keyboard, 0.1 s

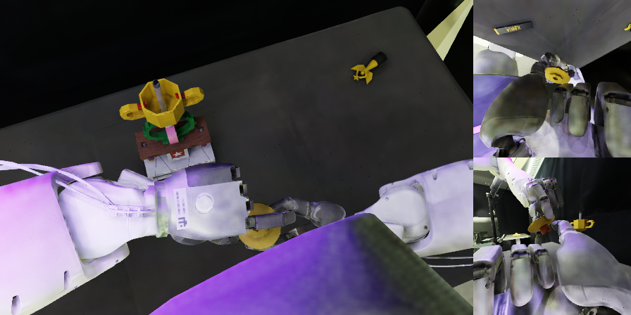R 40 587 138, -78 -61 12, 52 -53 67, 37, tips -32 -73 202, -27 -116 199, -14 -76 99, 6 -79 90, 22 -88 79. L 23 570 140, 42 89 20, 84 -46 27, 61, tips -52 63 199, -50 136 200, -18 73 100, 1 74 93, 22 80 85. Camera 789, 0 93 38, 100 0 0

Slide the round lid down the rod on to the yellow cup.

R> a1 r2 x2 L> x43
